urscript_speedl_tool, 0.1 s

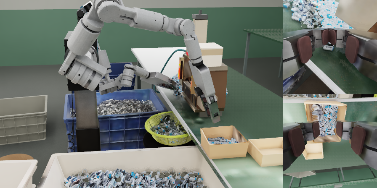R 332 593 1310, 33 93 13, -14 -8 99, 52. L 235 710 2082, 68 48 55, 71 -25 -66, 17. Camera 769, 0 34 94, 100 0 0

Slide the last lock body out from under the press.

speedl(in_tool([0.000, 0.000, 0.000, 0.00, 0.00, 0.00]), a=5) # right
rq_move(120) # right
speedl(in_tool([-0.047, -0.022, 0.037, 0.15, -0.33, 0.24]), a=5) # left
rq_move(213) # left
